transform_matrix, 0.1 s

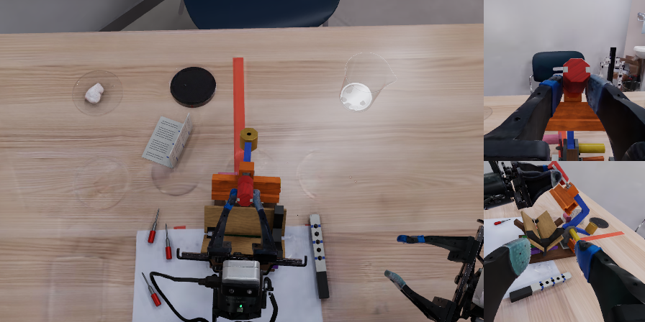R 215 -195 186, 45 89 -5, 89 -44 16, 40. L 299 -7 198, 95 -8 31, -8 -100 -2, 20. Camera 125 2 814, 33 -1 -94, -3 -100 0
right matrix: -0.123 0.886 0.448 0.215 0.116 -0.435 0.893 -0.195 0.986 0.162 -0.049 0.186; gripper: 0.040
left matrix: -0.307 -0.078 0.948 0.299 0.009 -0.997 -0.079 -0.007 0.952 -0.016 0.307 0.198; gripper: 0.020

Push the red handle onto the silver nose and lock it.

right matrix: -0.122 0.886 0.447 0.215 0.115 -0.435 0.893 -0.195 0.986 0.160 -0.049 0.186; gripper: 0.039
left matrix: -0.312 -0.073 0.947 0.303 0.012 -0.997 -0.073 -0.007 0.950 -0.011 0.312 0.195; gripper: 0.008
